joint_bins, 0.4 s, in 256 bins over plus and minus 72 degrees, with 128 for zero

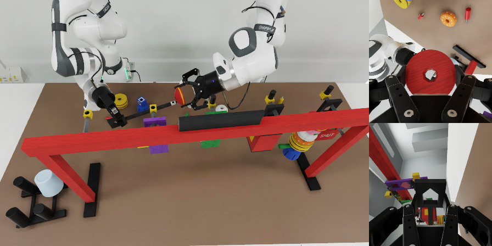R joints 4 -10 0 -153 143 118 -61, 559 -241 224, 81 59 4, -4 13 -99, 46. L joints -76 0 43 -120 -73 128 68, 484 -31 256, 0 -86 -51, 80 31 -52, 70. Camera 1047 -42 876, -58 3 -81, 3 100 2

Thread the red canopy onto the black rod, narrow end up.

127 128 128 128 128 128 128 19 129 140 126 139 122 126 126 86
